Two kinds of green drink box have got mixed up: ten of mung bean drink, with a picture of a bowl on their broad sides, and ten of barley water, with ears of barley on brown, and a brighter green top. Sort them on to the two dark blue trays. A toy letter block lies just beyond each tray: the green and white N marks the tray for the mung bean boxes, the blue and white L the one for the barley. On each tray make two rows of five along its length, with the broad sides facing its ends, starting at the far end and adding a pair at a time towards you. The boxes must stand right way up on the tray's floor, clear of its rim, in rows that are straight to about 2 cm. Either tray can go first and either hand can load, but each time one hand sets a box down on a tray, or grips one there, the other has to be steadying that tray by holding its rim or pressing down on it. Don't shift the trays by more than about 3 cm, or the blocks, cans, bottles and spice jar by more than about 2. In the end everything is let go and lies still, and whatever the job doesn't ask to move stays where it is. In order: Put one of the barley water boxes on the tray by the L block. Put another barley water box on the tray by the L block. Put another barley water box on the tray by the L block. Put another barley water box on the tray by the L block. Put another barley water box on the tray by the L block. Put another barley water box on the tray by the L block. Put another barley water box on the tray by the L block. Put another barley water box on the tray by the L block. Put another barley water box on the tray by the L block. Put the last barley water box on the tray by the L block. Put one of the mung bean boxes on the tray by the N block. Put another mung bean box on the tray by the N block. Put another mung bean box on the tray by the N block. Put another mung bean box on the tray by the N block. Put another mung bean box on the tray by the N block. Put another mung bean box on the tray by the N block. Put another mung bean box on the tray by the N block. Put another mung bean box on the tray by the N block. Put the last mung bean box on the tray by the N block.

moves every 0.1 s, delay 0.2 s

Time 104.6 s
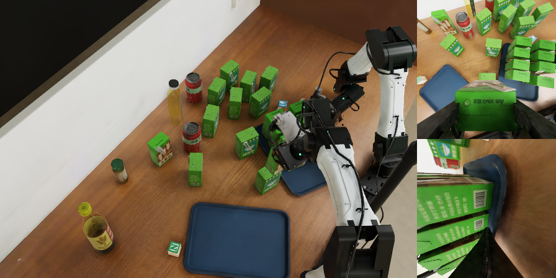C555 R585768453423544454538590521000 L552718394472584546585499553053

R510511495502496493500 L558531527502503502490
R510511495502496493500 L556530532504503502490
R510511495501496493500 L552530535505503502490
R510511495501496493500 L549530536506502502490
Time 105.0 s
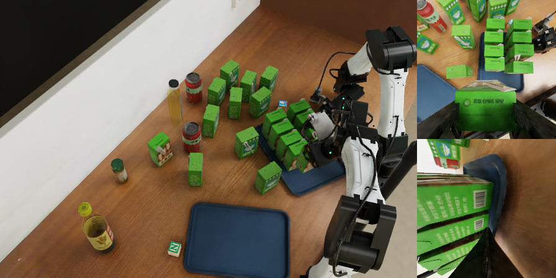C555 R585768453423544454538590521000 L575730403478585547590500543053

R510511495502496493500 L540523534507501501490
R510511495502496493500 L532517531507499501490
R510511495501496493500 L519509525506497501490
R510510495501496493500 L513505523507497500490
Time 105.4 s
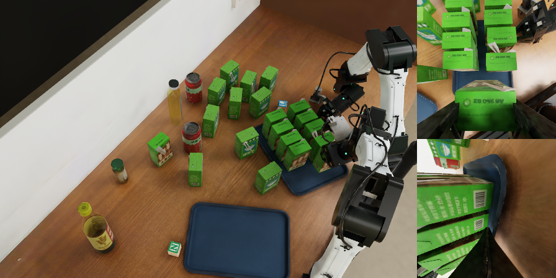C555 R585768453423544454538590521000 L589745411480586547593501537053

R510510495502496493500 L504505516506497501490
R510510495502496493500 L500507511504497502490
R510510495501496493500 L496506509503497502490
R510511495501496493500 L493506510504497502490
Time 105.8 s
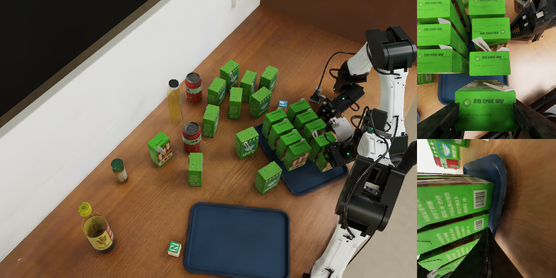C555 R585768453423544454538590521000 L592751415481586548593500538053

R510511495502496493500 L493511506502497502490
R510510495502496493500 L493518500499498502490
R510510495501496493500 L492518497497498503490
R510510495501496493500 L493513498498498503490
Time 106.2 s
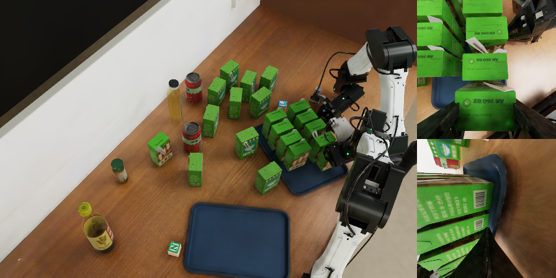C555 R585768453423544454538590521000 L593753417481585549592499538053

R510511495502496493500 L494505500
R510510495502496493500 L495502500
R510510495501496493500 L495502500
R510511495501496493500 L495502500
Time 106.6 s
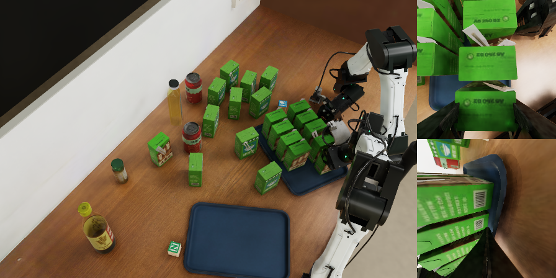C555 R585768453423544454538590521000 L592756416480586547592500538053

R510511495502496493500 L495502500
R510511495502496493500 L495501500
R510511495501496493500 L495501500
R510511495501496493500 L496501500
R510511495502496493500 L497501500
R510511495502496493500 L497501500
R510511495501496493500 L498501500
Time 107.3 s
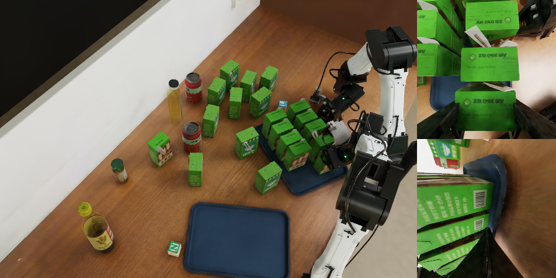C555 R585768453423544454538590521000 L592756416479586547592501539053

R510511495501496493500 L498501500
R510511495502496493500 L498501500
R510511495502496493500
R510511495501496493500
R510511495501496493500
R510511495502496493500
R510511495502496493500 L500500500500500500535
R510512495501496493500 L500499500500500500535
R510512495501496493500 L504475503503500498523
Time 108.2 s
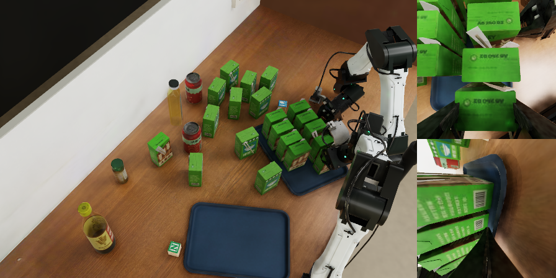C555 R585768453423544454538590521000 L591756416478585547592501540063

R510512495502496493500 L512451504505501496500
R510512495502496493500 L515436504505502495500
R510512495501496493500 L518421509509502493500
R510512495501496493500 L511424508510502492500
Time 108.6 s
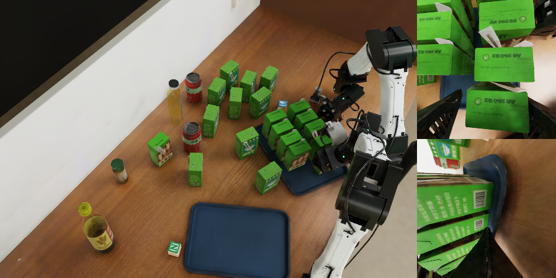C555 R585768453423544454538590521000 L588752414474586543591507541086

R510512495502496493500 L504435505509502493500
R510512495502496493500 L482453503506501494500
R510512495501496493500 L461465504505501495500
R510512495501496493500 L442472506504500496500
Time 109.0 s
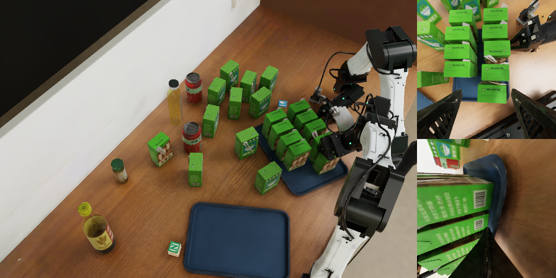C555 R585768453423544454538590521000 L586737416475584547590503543086

R510512495502496493500 L435479504503501497500
R510512495502496493500 L435485504503502498500
R510512495501496493500 L436488504503502499500
R510511495501496493500 L437491508503502499500
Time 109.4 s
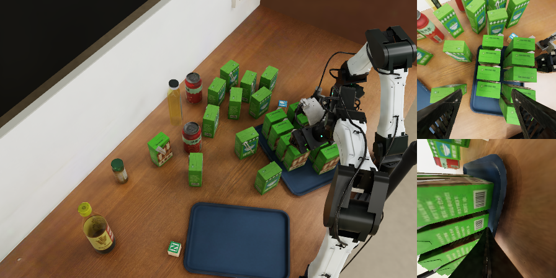C555 R585768453423544454538590521000 L559732419469582548585502553086

R510511495501496493500 L437493512503502499500
R510511495502496493500 L437494513503502499494
R510511495502496493500 L438496514503502499494
R510511495501496493500 L438495517504502499493
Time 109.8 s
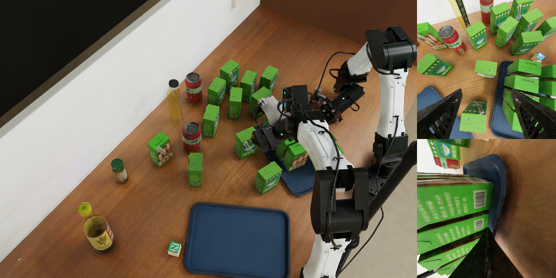C555 R585768453423544454538590521000 L531732419461580546579503561084

R510511495501496493500 L436490520506502499500
R510511495502496493500 L434488521507502500500
R510511495502496493500 L433488521507502500500
R510511495501496493500 L434489521507502500500
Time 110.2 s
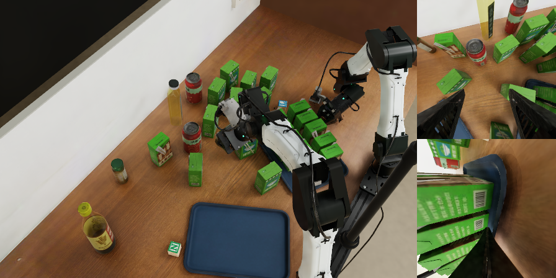C555 R585768453423544454538590521000 L504734420456579543573504568077

R510511495501496493500 L434490521507502500500
R510511495502496493500 L434491522507503500500
R510511495502496493500 L434492521507504500500
R510511495501496493500 L446494519505505500500
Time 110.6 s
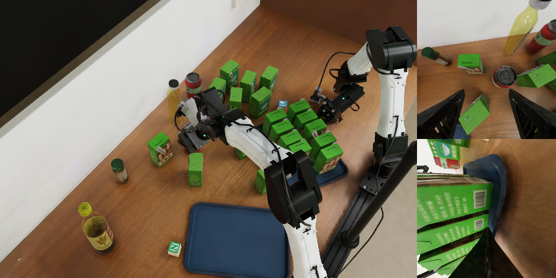C555 R585768453423544454538590521000 L476735421450576541567504574077

R510511495501496493500 L458495518505506500500
R510511495502496493500 L482503517504507499500
R510511495502496493500 L500511517504508498500
R510511495501496493500 L510507517504509498500
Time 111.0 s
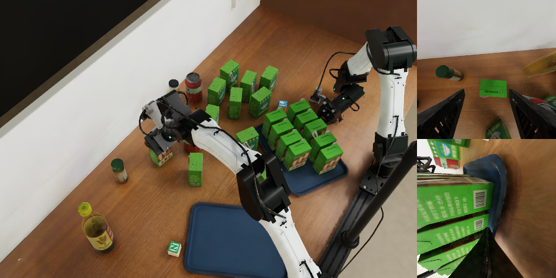C555 R585768453423544454538590521000 L455738420447575538563505577077

R510511495501496493500 L514503516503509497500
R510511495502496493500 L516503514502508496500
R510511495502496493500 L515502514502507496500
R510510495501496493500 L515502514502507496500
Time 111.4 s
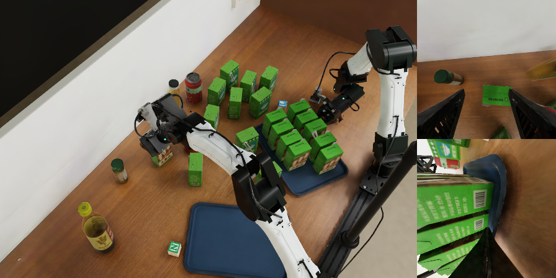C555 R585768453423544454538590521000 L454739421446574540564505577077

R510511495501496493500 L515502514503507497500
R510511495502496493500 L513500513502507497500
R510510495502496493500 L511500511502505498500
R510510495501496493500 L508500508501504499500
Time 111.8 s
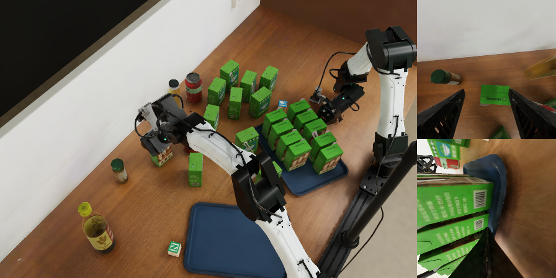C555 R585768453423544454538590521000 L455740422449575543566503575077

R510510495501496493500 L504498505
R510510495502496493500 L500498501
R510510495502496493500 L498498500
R510510495501496493500 L498498499
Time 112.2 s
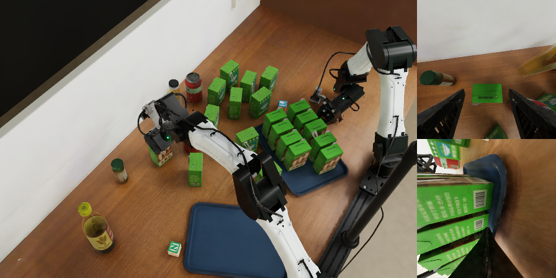C555 R585768453423544454538590521000 L458741425452575545569501572077

R510510495501496493500 L498498499
R510510495502496493500 L498498499
R510510495502496493500 L498499499
R510510495501496493500 L498499499
R510510495501496493500
R510510495502496493500
R510510495502496493500
R510510495501496493500 L500506499
R510510495501496493500 L500513499501499500500
R510510495502496493500 L502533497
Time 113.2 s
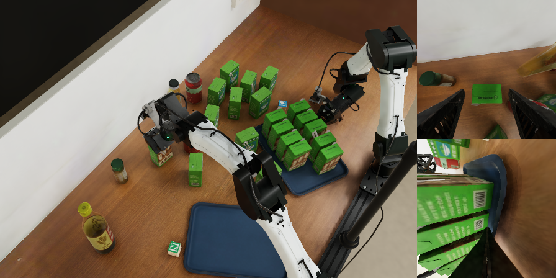C555 R585768453423544454538590521000 L457740425451574546569501572077

R510510495502496493500 L503548495498499498500
R510510495501496493500 L504545494497500497500
R510510495501496493500 L504539494497500497500
R510510495502496493500 L503526495497500498500
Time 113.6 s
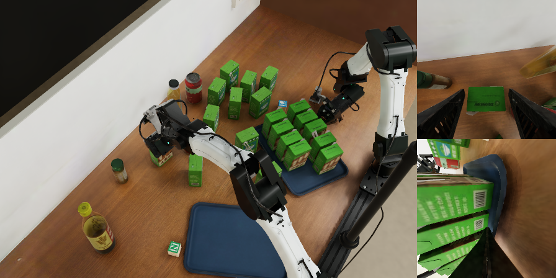C555 R585768453423544454538590521000 L457750426450573547569501572077

R510510495502496493500 L502516496
R510510495501496493500 L501509496
R510510495501496493500 L502508496
R510510495502496493500 L502509496
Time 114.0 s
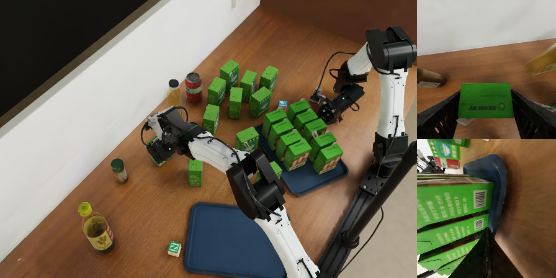C555 R585768453423544454538590521000 L458754425451574546569501572077

R510510495502496493500 L502509496
R510510495501496493500 L501506497
R510510495501496493500 L500504498
R510510495502496493500 L500503499
R510510495502496493500 L500503499
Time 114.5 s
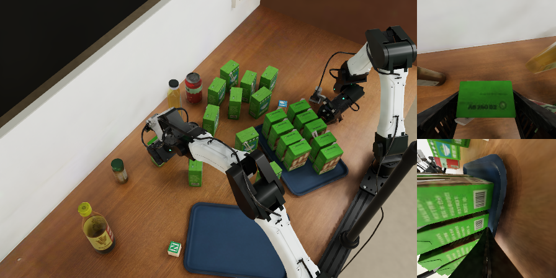C555 R585768453423544454538590521000 L458755425451574546569501572077

R510510495501496493500 L500503499
R510510495501496493500 L500502499
R510510495502496493500
R510510495502496493500
R510510495501496493500
R510511495501496493500
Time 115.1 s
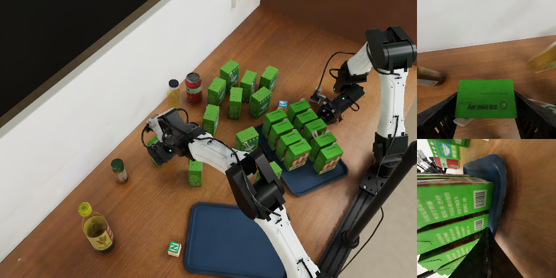C555 R585768453423544454538590521000 L458756425452575545569501572077

R510511495502496493500 L499500500500499500460
R510511495502496493500 L499500500500499500460
R510511495501496493500 L498493501502499501474
R510511495501496493500 L497485503503500502479
R510511495502496493500 L496449504506500505479
